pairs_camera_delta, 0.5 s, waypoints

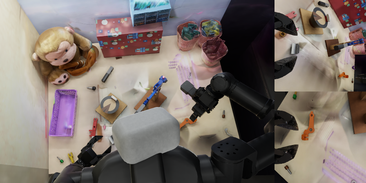R 311 125 1189, 7 38 92, 74 -64 21, 41. L -161 259 1176, 52 -37 77, 67 73 -10, 59. Camera 1266, -2 -35 -93

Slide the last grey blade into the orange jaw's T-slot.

R: position x=+5 y=+12 z=+19 rotation rx=-3.3 ry=+3.1 rz=+3.2 grip=+1 | L: position x=-9 y=+5 z=+8 rotation rx=-11.6 ry=-4.6 rz=+6.1 grip=+1
